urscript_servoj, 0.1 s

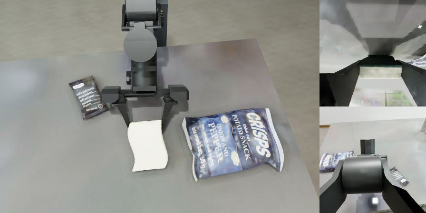R joints 1 115 64 12 1 177, 519 6 45, 77 0 -63, -4 100 -4, 67. Camera 723 35 544, -45 1 -89, 2 100 0
servoj([0.0134, 2.0142, 1.1133, 0.2156, 0.0089, 3.0914])
rq_move(57)

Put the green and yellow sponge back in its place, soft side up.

servoj([0.0129, 2.0396, 1.2092, -0.0049, 0.0072, 3.0927])
rq_move(61)
